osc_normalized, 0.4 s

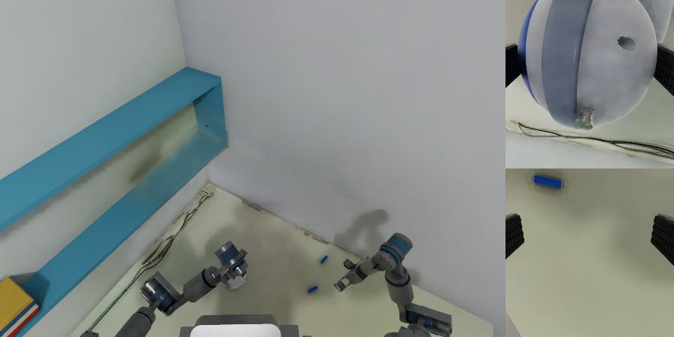R 342 -406 216, 23 3 -97, 60 -79 11, 92. L 436 57 133, 42 14 -90, -76 59 -26, 92. Camera -64 -27 1299, 69 -1 -73, -2 -100 0

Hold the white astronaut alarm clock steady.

[0.000, 0.000, 0.000, 0.000, 0.000, 0.000, -0.96, -0.002, 0.006, -0.026, -0.005, -0.001, 0.004, -0.01]
